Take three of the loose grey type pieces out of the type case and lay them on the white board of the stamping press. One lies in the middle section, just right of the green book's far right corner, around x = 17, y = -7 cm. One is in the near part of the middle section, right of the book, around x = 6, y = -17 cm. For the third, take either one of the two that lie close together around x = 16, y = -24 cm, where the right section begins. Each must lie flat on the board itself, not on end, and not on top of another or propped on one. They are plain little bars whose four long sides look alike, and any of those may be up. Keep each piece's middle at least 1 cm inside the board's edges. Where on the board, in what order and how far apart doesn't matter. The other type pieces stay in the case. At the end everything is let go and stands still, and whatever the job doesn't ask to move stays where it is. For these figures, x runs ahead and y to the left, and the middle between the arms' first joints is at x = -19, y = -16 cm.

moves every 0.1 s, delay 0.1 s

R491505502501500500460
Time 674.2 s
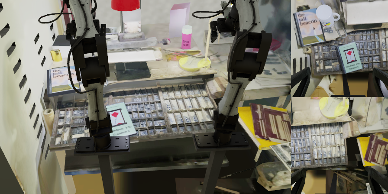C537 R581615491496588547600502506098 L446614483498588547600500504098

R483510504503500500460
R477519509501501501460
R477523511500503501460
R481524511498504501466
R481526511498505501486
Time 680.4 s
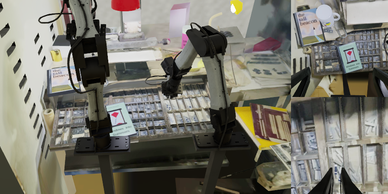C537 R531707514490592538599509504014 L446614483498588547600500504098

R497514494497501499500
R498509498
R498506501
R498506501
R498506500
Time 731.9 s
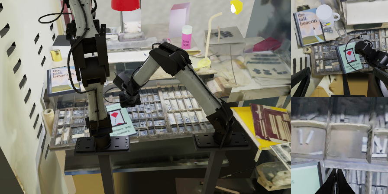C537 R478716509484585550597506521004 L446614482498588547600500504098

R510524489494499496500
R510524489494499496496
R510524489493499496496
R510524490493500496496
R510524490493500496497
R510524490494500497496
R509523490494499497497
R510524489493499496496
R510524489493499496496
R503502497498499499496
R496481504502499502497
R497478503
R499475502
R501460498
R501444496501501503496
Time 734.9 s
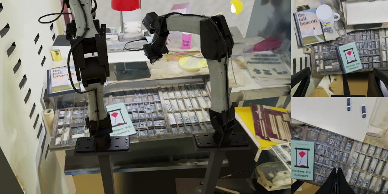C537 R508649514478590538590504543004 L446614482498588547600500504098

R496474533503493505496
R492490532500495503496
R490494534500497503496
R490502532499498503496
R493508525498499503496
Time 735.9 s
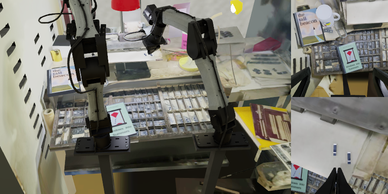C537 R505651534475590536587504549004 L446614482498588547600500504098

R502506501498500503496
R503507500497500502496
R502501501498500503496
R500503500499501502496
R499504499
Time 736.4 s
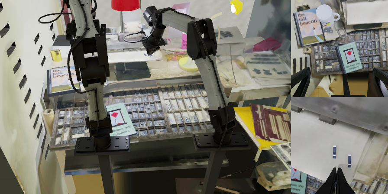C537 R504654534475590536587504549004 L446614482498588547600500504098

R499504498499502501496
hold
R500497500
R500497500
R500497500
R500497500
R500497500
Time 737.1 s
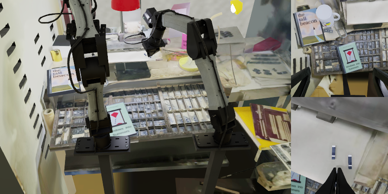C537 R505655534476590535587504548004 L446614482498588547600500504098

R500497500
R500497500
R500497500
R500497500
R500497500
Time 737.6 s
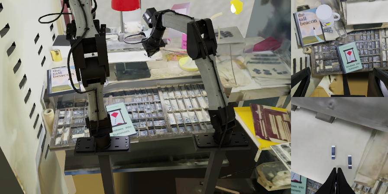C537 R505655534476590536588505547004 L446614482498588547600501504098

R500497500
R500497500
R500498500
R500497500
R500498500
R500498500
R500498500
R499498499
R499498499
R500498499
R500498500
R500498500
R499498499
R499497499
R500499500
R500501500499500500496
R500502500499499500514
R499502500499499500509
R499503499499499500506
R499503499
R504485499500498502500
R509467499501498504500
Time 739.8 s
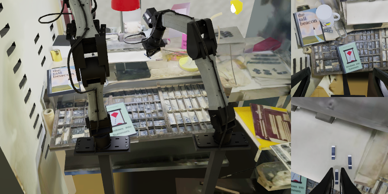C537 R505655534476590535588505547013 L446614482498588547600501504098

R511456496503498504500
R510447498506498505500
R513450489506498505500
R516452485507497505500
R517456484507498504500
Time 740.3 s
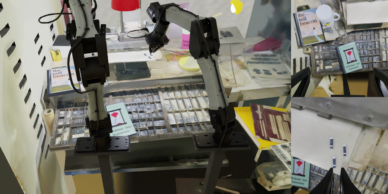C537 R509647531474591534588507547013 L446614482498588547600501504098

R516462487506498503500
R508481492503499501500
R504496494501499499500
R502505495499499498500
R501505496499500498500
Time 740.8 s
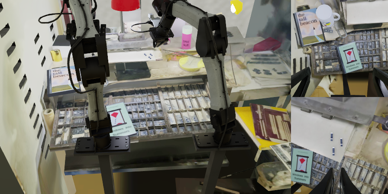C537 R512640528472589537588507548013 L446614482498588547600501504098

R500503498
R500505499500500498500
R500507499499500498500
R500507499499501497500
R500508499499501497500
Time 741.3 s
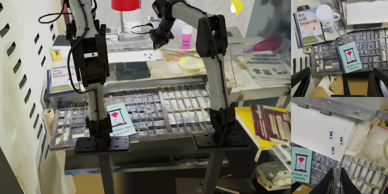C537 R513641527473589536588507547013 L446614482498588547600501504098

R499508499
R499508499
R499508499
R499508499
R499508499
R499508499
R499508499
R499508499
R499508499
R499507499
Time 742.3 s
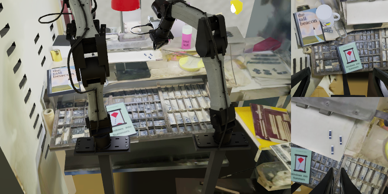C537 R513642527475590536588506547013 L446614482498588547600501504098

R500505499
R501502500
hold
hold
hold
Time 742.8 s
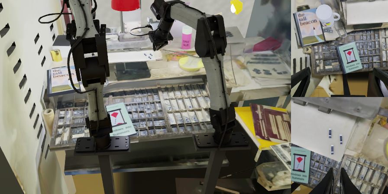C537 R512643527475590535588506547013 L446614482498588547600501504098

hold
hold
hold
hold
hold
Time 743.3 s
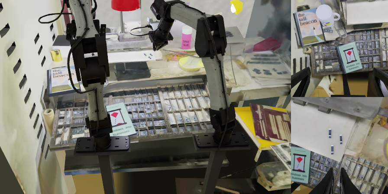C537 R512643527476590535588506547013 L446614482498588547600501504098

hold
hold
hold
hold
hold
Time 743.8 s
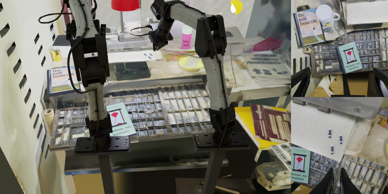C537 R512643527476590535588506547013 L446614482498588547600501504098

done
